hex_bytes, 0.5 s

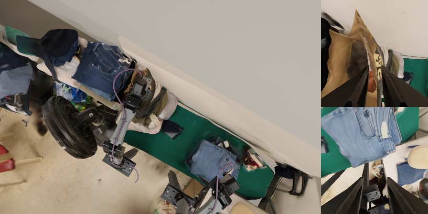R 338 1324 -297, 16 99 0, 69 -11 -72, 44. L -92 1254 275, 17 83 53, 91 7 -41, 24. Camera 1698, 0 99 12, 100 0 0

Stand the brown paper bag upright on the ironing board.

8008008008008008007E988D7E87117FA7F27FFFFF
